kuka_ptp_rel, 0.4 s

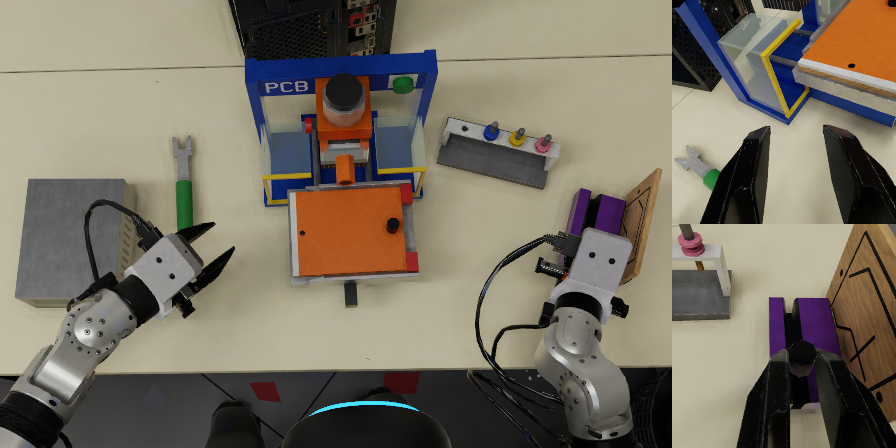R joints 1 -37 -13 -30 59 49 -43, 300 -281 65, 80 -34 -49, -33 -94 10, 14. L joints -10 82 -24 -20 -54 -1 -19, 292 146 108, 66 -64 -40, -74 -63 -21, 31. Camera 70 13 938, 28 0 -96, 0 -100 0

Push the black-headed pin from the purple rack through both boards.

R: PTP_REL {A1 1.95, A2 -5.01, A3 -4.45, A4 -7.99, A5 10.46, A6 5.23, A7 5.58}
R: GRIP(0.0)
L: GRIP(32.0)
